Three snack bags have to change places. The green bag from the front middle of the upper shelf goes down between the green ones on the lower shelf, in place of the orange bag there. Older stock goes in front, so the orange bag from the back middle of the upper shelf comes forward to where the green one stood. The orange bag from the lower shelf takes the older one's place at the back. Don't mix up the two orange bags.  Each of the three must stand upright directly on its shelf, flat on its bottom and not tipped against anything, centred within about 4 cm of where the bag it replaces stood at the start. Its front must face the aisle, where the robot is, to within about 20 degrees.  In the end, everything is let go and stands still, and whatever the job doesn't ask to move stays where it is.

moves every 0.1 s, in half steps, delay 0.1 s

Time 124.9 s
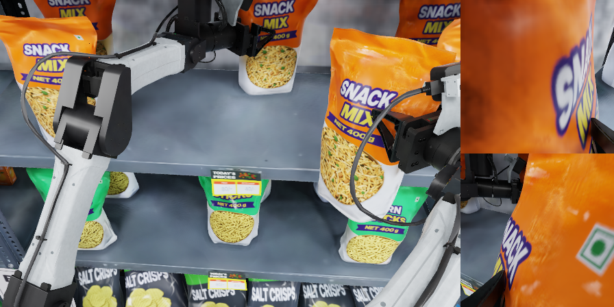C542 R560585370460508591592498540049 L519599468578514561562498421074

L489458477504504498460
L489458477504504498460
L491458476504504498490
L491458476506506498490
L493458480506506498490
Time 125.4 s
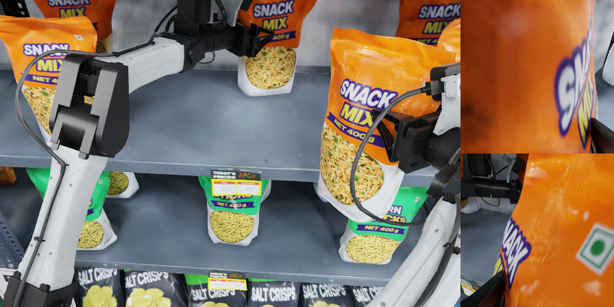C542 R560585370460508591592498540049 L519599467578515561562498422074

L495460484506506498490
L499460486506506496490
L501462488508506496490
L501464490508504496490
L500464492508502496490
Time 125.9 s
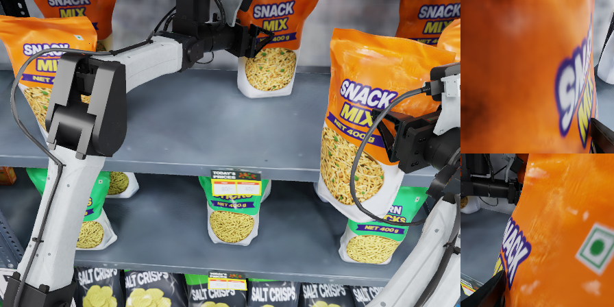C542 R560585370460508591592498540049 L519598465579516559560497420074

L498466496508500498490
L496468500508498498490
L496474502506498498490
L498480504
L498484504
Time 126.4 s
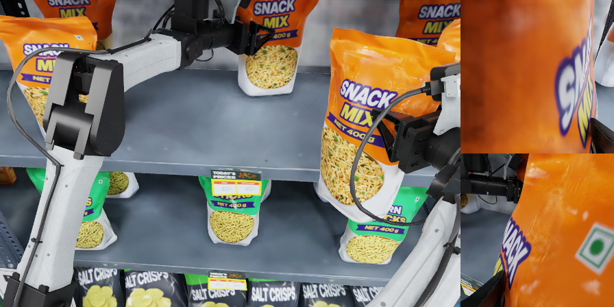C542 R560585370460508591592498540049 L519596464580515558559498419074

L498486504
L498486504
L498486504
L498488504
L498494504
L498500504
L498504502
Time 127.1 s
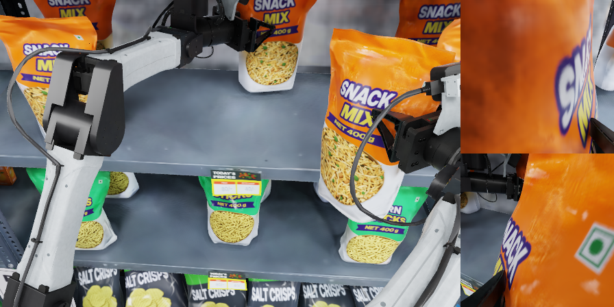C542 R560585370460508591592498540049 L519594464580513559559499419074

L498504502
L498504502
L500504502
L500504502
L500504500
L500504500
L500504500
L500504500
R500500498 L489496481500502496490
L480486461500504492490
L467492436496506492490
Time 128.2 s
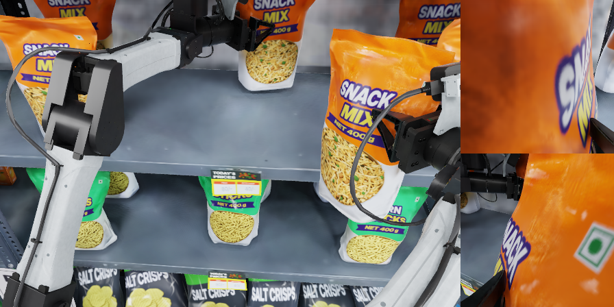C542 R560585370460508591592498540049 L518592463580511560560500420074

L462498420492510492490
L468508429492510494490
L472520429490512497490
L470534425490512499490
L470544425488512501490
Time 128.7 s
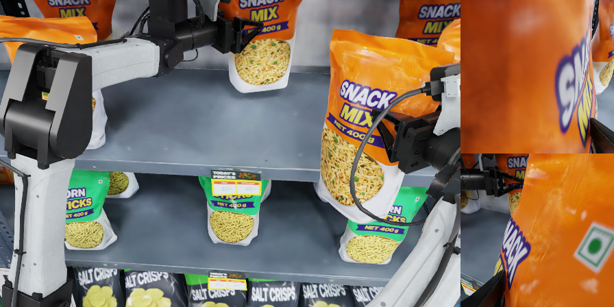C542 R560585370460508591592498540049 L510587449582505557557499418074

L468540421490512500490
L466534418490512500490
L466532420490512500490
L468532419490512500490
L468534418490512500490
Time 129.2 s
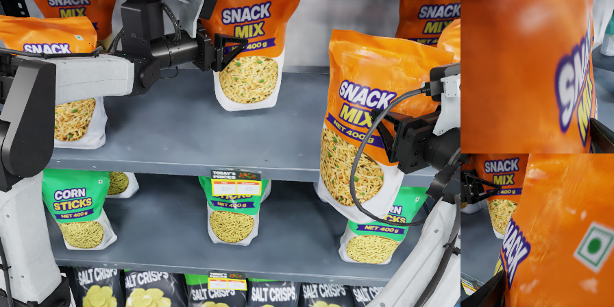C542 R559585370460508591592498540049 L503587434585505553553499415073

L468542421488512503490
L468542421488512503490
L468544421488512503490
L470546423488512503490
L470546423488512505490
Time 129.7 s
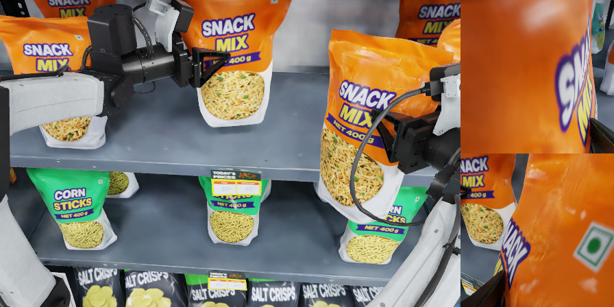C542 R559585370460508591592498540049 L495586417587504550550499413073

L468550421488512505490
L470552425486512507490
R495496512502498502490 L470552425486512509490
R489494527504494504490 L470552423486512509490
R492498530502494508490 L475550433488512509490
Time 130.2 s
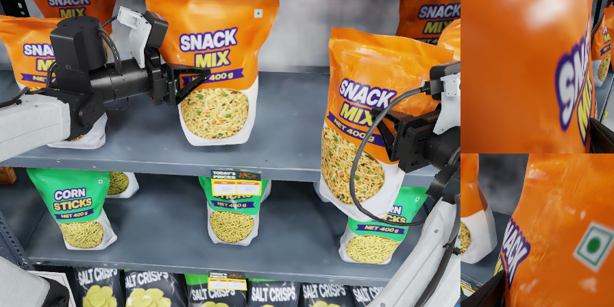C542 R558582371458505591590492542049 L487585402588505546547499412073

R487514553497490518490 L477546435486512509490
R486520573495490522490 L477542435486512509490
R491522561491496522490 L486544455488512507490
R493526564487500523490 L497546478488510505490
R490522575493498518490 L504560498484508505490
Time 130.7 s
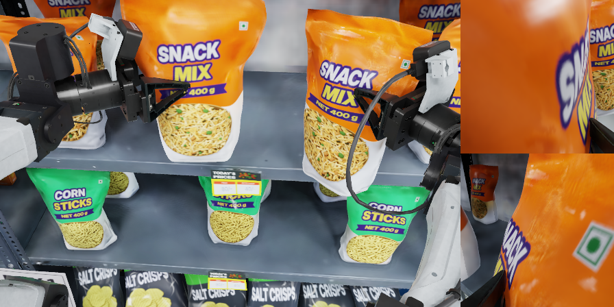C542 R554582381446500584584497554049 L482581390590505544543502410073

R482514581499494516490 L504564506480506505490
R482520587495496516490 L504564508480504505490
R480518587493496516490 L504562508480504505490
R479510591495496514490 L504554508484504505490
R489492565500502510490 L502538508488502503490
